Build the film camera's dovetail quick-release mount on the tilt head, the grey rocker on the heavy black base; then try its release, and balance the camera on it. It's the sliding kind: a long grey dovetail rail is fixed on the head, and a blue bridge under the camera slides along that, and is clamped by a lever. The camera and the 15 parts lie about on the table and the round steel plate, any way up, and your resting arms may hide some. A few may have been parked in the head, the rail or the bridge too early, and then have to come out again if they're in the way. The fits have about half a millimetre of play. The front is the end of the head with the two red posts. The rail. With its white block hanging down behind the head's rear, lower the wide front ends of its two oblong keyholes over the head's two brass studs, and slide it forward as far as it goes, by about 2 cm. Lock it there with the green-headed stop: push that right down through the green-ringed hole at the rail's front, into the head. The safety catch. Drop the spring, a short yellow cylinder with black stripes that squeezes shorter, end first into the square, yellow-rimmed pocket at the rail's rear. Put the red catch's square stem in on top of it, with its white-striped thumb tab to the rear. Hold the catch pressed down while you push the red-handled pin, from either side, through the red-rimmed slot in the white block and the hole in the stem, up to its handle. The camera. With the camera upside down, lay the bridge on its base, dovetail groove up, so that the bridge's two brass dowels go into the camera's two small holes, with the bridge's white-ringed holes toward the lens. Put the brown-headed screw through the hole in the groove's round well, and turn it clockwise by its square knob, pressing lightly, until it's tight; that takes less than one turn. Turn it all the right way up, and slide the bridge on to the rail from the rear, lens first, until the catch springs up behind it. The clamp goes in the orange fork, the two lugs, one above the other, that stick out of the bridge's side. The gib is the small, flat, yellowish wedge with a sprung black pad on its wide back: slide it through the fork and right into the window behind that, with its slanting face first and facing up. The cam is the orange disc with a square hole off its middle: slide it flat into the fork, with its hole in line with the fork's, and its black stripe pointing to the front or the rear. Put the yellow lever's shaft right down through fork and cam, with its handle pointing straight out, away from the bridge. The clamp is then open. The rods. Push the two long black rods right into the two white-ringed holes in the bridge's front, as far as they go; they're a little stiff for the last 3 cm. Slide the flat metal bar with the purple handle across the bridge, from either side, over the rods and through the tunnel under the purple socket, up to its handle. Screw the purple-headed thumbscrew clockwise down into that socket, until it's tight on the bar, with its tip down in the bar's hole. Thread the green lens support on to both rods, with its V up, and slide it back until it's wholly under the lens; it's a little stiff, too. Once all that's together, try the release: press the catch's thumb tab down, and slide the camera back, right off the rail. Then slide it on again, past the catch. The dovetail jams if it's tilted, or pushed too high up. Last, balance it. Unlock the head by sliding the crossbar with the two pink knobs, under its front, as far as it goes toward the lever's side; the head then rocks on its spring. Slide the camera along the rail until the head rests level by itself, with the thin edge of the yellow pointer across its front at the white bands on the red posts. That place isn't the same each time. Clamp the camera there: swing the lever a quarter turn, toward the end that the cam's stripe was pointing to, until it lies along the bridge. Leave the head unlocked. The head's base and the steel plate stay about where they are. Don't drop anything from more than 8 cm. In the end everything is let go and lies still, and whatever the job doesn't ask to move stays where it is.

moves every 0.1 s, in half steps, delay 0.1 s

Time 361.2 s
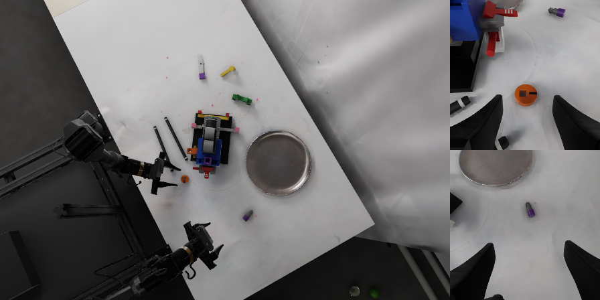C580 R496809229557574536554499416077 L458851281585549483481499402054

R494516494496500507500 L522516498
R493518496496498507500 L519514499
R493518496496500507500 L517512498
R494516494495500504500 L519512499
R494516494495500504500 L517512498
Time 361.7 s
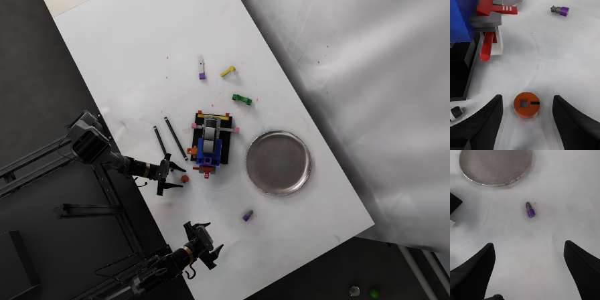C580 R496809229557574536554499416077 L463853280586549483481499402054

R494516494496500507500 L516512500
R494518494496500507500 L516512500
R493516496497500505500 L513512501
R493516496495500504500 L508510502
R493518496494500506500 L503508502
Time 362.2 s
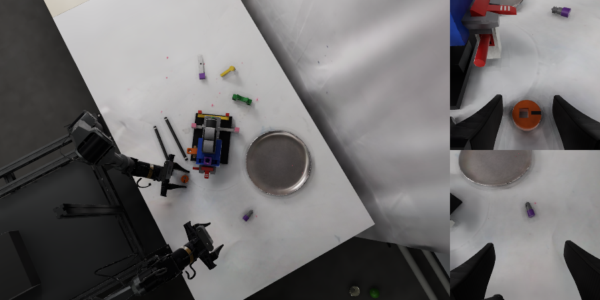C580 R496809229557574536554499416077 L466854279586548483481499402054

R494518494496500507500 L501508503
R494516494496500507500 L501508503
R493516496497498505500 L499508502
R494516494495498504500 L499506502
R494516494494498506500 L501506503
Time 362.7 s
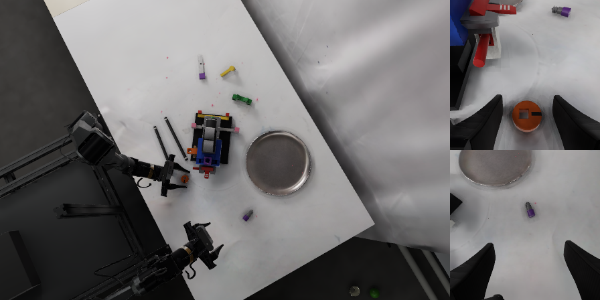C580 R496809229557574536554499416077 L466855279586548483481499402054

R494518494496500507500 L501506503
R494516494497500505500 L499506502
R493516496497500505500 L499506502
R493518496496500507500 L499506502
R493518496496500507500 L499506502
R494516494496500507500 L499506502
R494516494497500505500 L501506503
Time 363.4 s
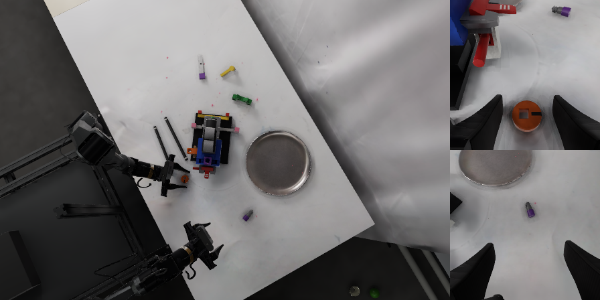C580 R496809229557574536554499416077 L466855279586549483481499402054

R493516496497500505500 L501504503
R493516496494500506500
R493518496494500506500
R494518494496500507500
R494516494497500505500
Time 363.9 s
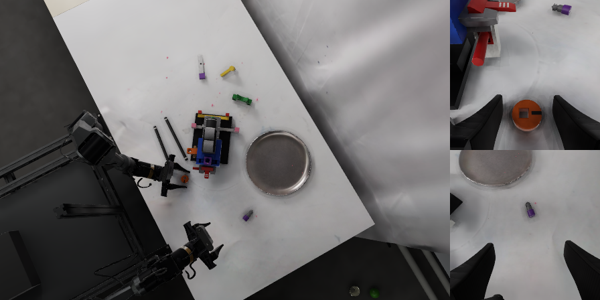C580 R496809229557574536554499416077 L466855279585549483481500402054

R493516496497500505500
R493516496496500507500
R494518494494500506500
R494518494496500507500
R494516494497500505500
R493516496497500505500
R493516496495500504500 L500500500500500500463
R493518496496500507500 L500500500500500500463
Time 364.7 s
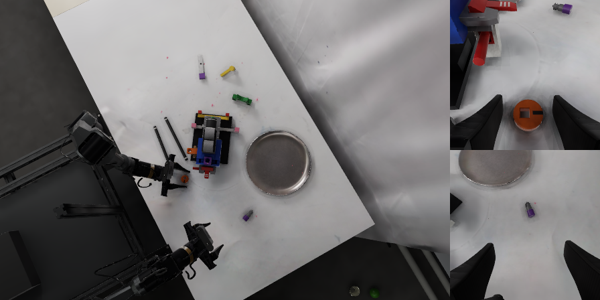C580 R496809229557574536554499416077 L466855280585549483481500402047

R494518494496500507500 L500500500500500500478
R494518494494498506500 L500500500500500500488
R494516494495498504500 L500500500500500500488
R493516496497500505500 L500500500500500500488
R493516496496500507500
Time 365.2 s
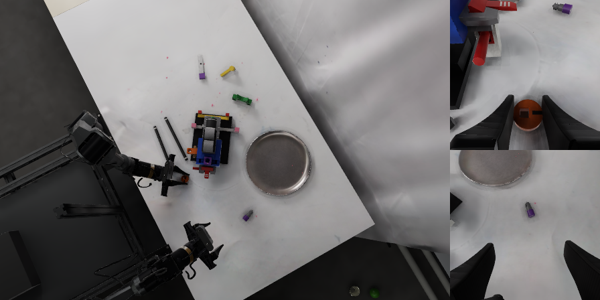C580 R496809229557574536554499416077 L466855280585550483481500402030

R493518496496500507500
R494516494496500507500
R494516494497500505500
R493516496497500505500
R493516496496500507500
R493518496496500507500
R494518494496500507500
R494516494497500505500
R493516496497500505500
R493516496496500507500
R493518496496500507500
R494518494496500507500
R494516494495500504500
R493516496495500504500
R493516496496500507500
R494518494496500507500
R494516494497500505500
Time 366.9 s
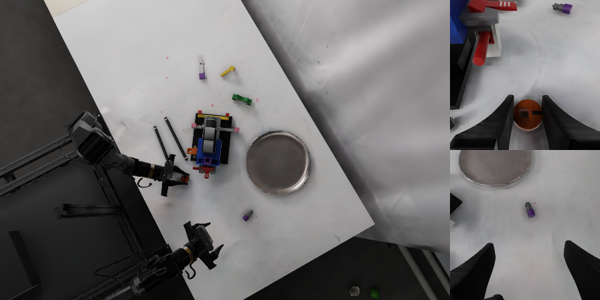C580 R496809229557574536554499416077 L466855280585550483481500402030

R494516494495498504500
R493516496494500506500
R493518496496500507500
R494518494496500507500
R494516494497500505500
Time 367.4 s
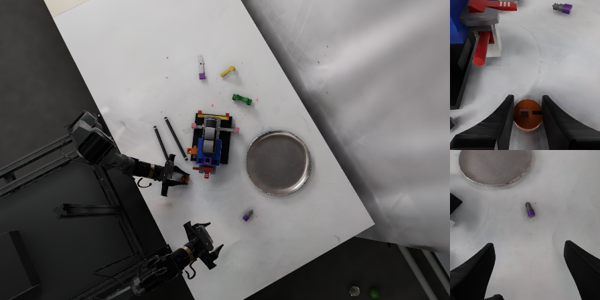C580 R496809229557574536554499416077 L466855280585550483481500402030

R494516494497500505500
R494516494496500507500
R494518494494500506500 L500480500
R493516496494498506500 L500460500
R493516496497500505500 L498438508497500496490
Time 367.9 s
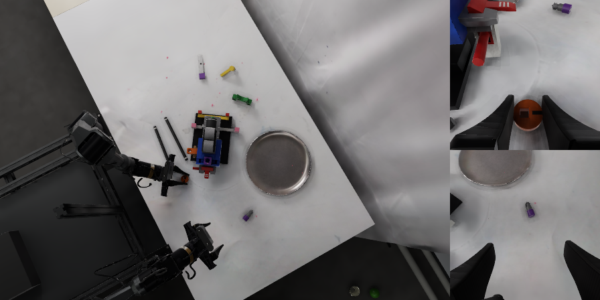C580 R496809229557574536554499416077 L466854279585550483480500402030

R494516494497500505500 L498424520493498492490
R494516494496500507500 L484436546494496494490
R493518496496500507500 L471452564
R493516496495500504500 L465464572502496501490
R493516496495500504500 L459476573503496502490
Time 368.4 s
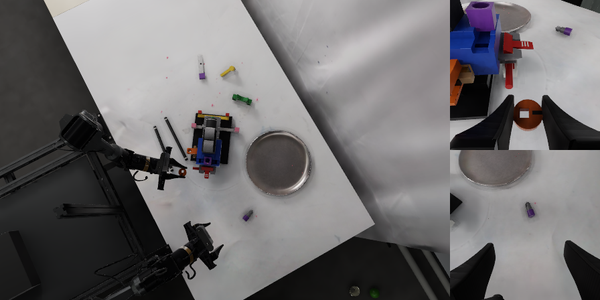C580 R496809229557574536554499416077 L464842286587547484483498402030

R494516494496500507500 L458486575504494505490
R494518494496500507500 L458492571504494505490
R493518496496498507500 L470496545
R494516494495498504500 L486496538502496501490
R494516494495500504500 L497496537502494501490
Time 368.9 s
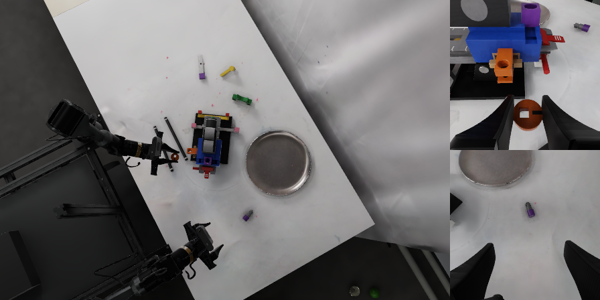C580 R496809229557574536554499416077 L458839300587549489487500401030

R494516494496500507500 L501496539502492501490
R494518494496500507500 L498498529
R493516496496500507500 L504498514
R493516496497500505500 L510498503
R493516496497500505500 L514498499
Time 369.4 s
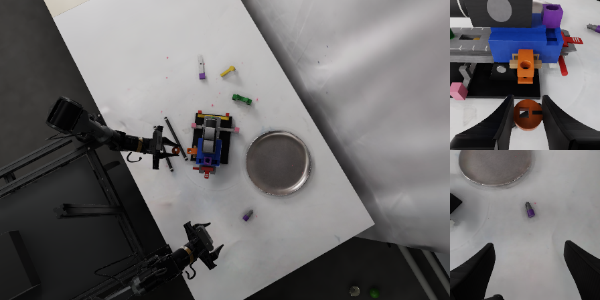C580 R496809229557574536554499416077 L459839306587550493492501400030

R494516494497500505500 L518496496
R494518494496500507500 L518498496
R493518496494500506500 L517500498
R493518496494500506500 L514500496
R493516496497500505500 L508500498
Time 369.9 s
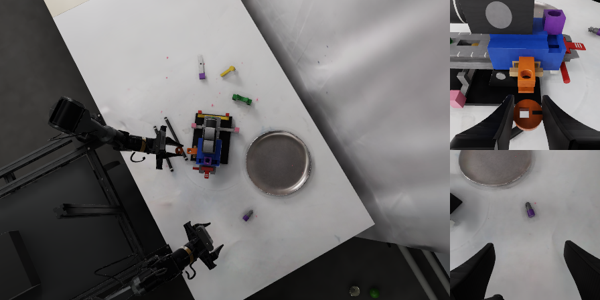C580 R496809229557574536554499416077 L462838306587549493492500400030

R494516494497500505500 L504500497
R494516494496500507500
R494518494494498506500
R494518494494500506500
R494516494497500505500
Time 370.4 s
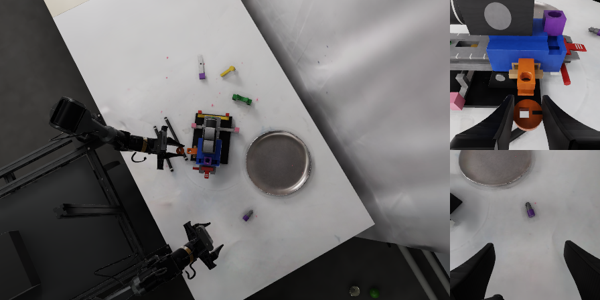C580 R496809229557574536554499416077 L463838305587549493491500400030

R494516494497500505500
R493516496496500507500
R493518496496500507500
R493518496496500507500
R494516494497500505500
R494516494497500505500
R493516496496500507500
R493518496494500506500
R493516496495500504500
R494516494497500505500
R494516494496500507500
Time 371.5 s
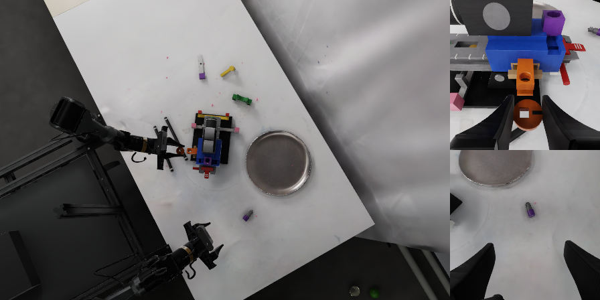C580 R496809229557574536553499415077 L463838305587549493491501400030

R493518496496498507500
R493518496496498507500
R494516494495498504500
R494516494495500504500
R494516494497500505500
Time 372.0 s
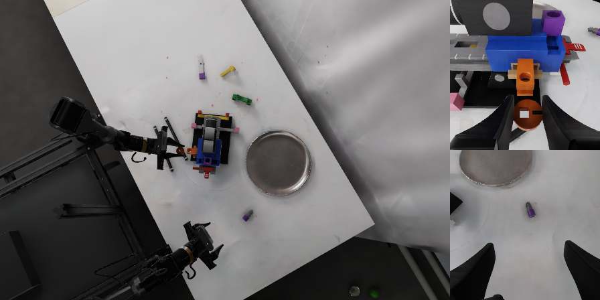C580 R496809229557574536554499416077 L463838305587549493491501400030

R494518494496500507500
R493518496496500507500
R493518496494500506500
R493516496496500507500
R494516494497500505500 L504500500
R494516494495500504500 L510500499
R494516494495500504500 L514500499
R494518494496500507500 L515500497
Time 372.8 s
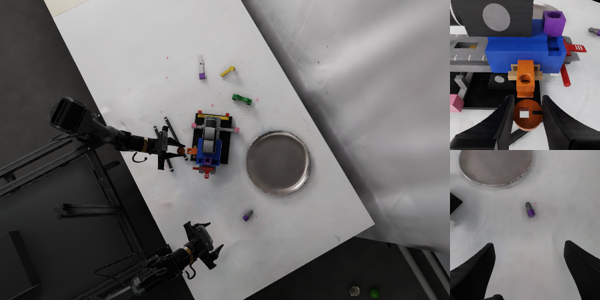C580 R496809229557574536554499416077 L464838305587549493491501400030

R494518494496500507500 L510500499
R493518496496500507500 L505500498
R493516496497500505500
R493516496497500505500
R493516496496500507500
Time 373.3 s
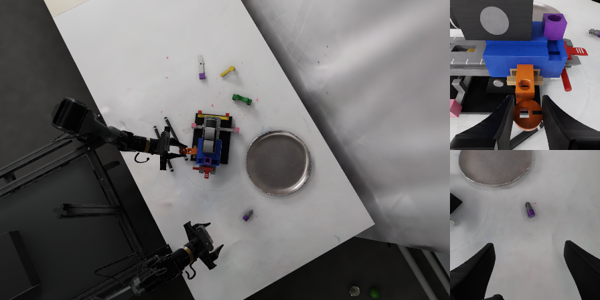C580 R496809229557574536554499416077 L466838305587549493491501400030

R494518494494500506500
R494516494495500504500
R493516496497500505500
R494518494496500507500
R494518494494500506500
R493518496496500507500
R493516496497500505500
R494516494495498504500
R494516494496500507500
R493518496496500507500
R493516496497500505500
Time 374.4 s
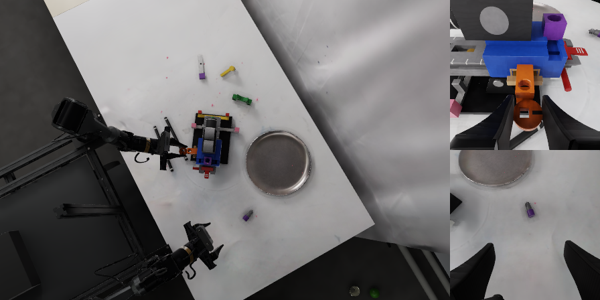C580 R496809229557574536554499416077 L466838305587549492491501400030

R493516496497500505500
R493516496496500507500
R494518494496500507500
R494518494496500507500
R493516496497500505500
R493516496495500504500
R493516496494500506500
R494518494496500507500
R494516494497500505500
R493516496497498505500
R493516496496498507500
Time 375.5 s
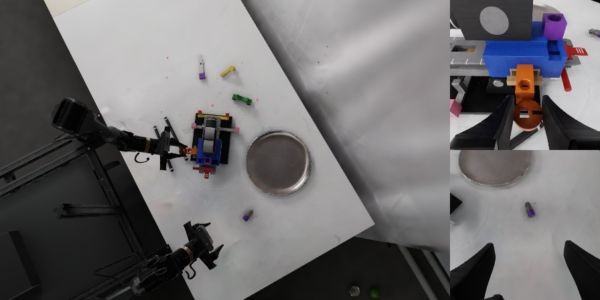C580 R496809229557574536554499416077 L466838305587549492491501400030

R494518494494500506500
R494516494494500506500
R494516494497500505500
R494516494497500505500
R493516496496500507500
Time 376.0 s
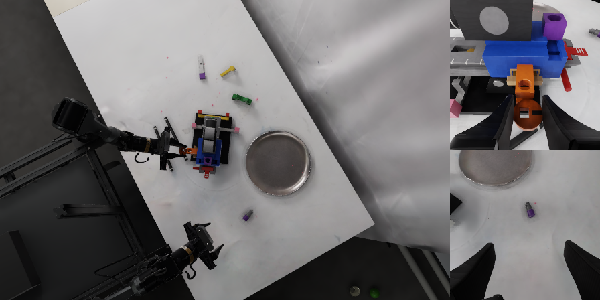C580 R496809229557574536554499416077 L466838305587549492491501400030

R493518496494500506500 L500500500498502499509
R493518496496500507500 L503498499
R494516494497500505500 L504498500
R494516494495500504500 L504498500
R494516494494500506500 L504498500
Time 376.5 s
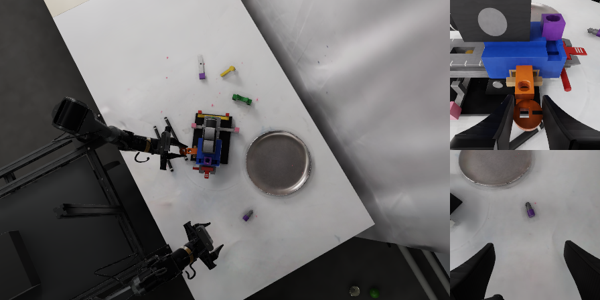C580 R496809229557574536554499416077 L466838305587549491489501401030

R493518496496500507500 L504500500
R494516494497500505500 L507498499
R494516494495498504500 L507498499
R493518496496500507500 L507498499498498499500
R493518496496500507500 L507498499
